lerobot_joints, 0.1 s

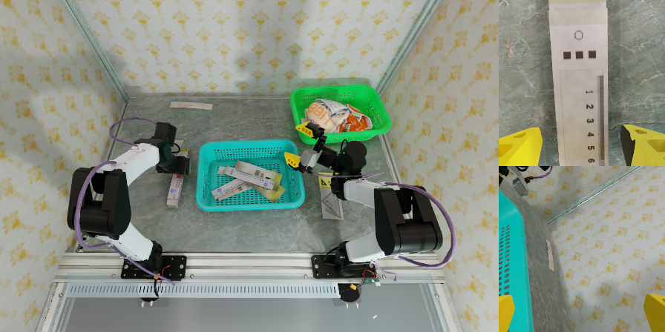R joints 4 87 29 63 -57 -55, 340 -141 216, 48 88 5, 42 -28 86, 93. L joints -3 96 58 -37 -1 -3, 340 268 44, 27 -1 -96, -6 -100 0, 53. Camera -112 3 855, 50 -1 -87, 0 -100 0
{"right_j1.pos": 3.7, "right_j2.pos": 86.7, "right_j3.pos": 29.3, "right_j4.pos": 63.0, "right_j5.pos": -57.3, "right_j6.pos": -55.2, "right_grip.pos": 100, "left_j1.pos": -2.9, "left_j2.pos": 95.5, "left_j3.pos": 58.2, "left_j4.pos": -36.6, "left_j5.pos": -0.9, "left_j6.pos": -3.1, "left_grip.pos": 57}

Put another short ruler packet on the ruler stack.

{"right_j1.pos": 3.7, "right_j2.pos": 86.7, "right_j3.pos": 29.3, "right_j4.pos": 63.0, "right_j5.pos": -57.3, "right_j6.pos": -55.2, "right_grip.pos": 100, "left_j1.pos": -2.6, "left_j2.pos": 94.1, "left_j3.pos": 61.7, "left_j4.pos": -41.6, "left_j5.pos": -0.5, "left_j6.pos": -4.1, "left_grip.pos": 61}
